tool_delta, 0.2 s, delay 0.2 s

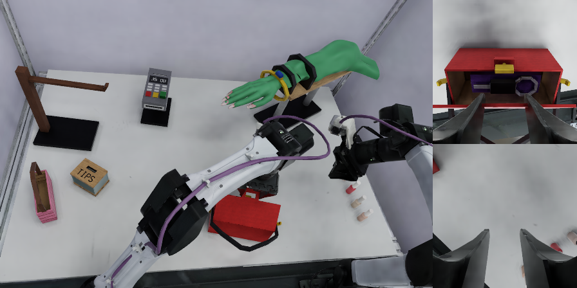R 451 666 446, -47 83 30, 55 1 83, 35. L 228 717 384, 4 96 29, 99 -1 -11, 46. Camera 859, 15 80 58, 98 -18 0

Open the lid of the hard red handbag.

R500500500500500500499 L495498486500516500455
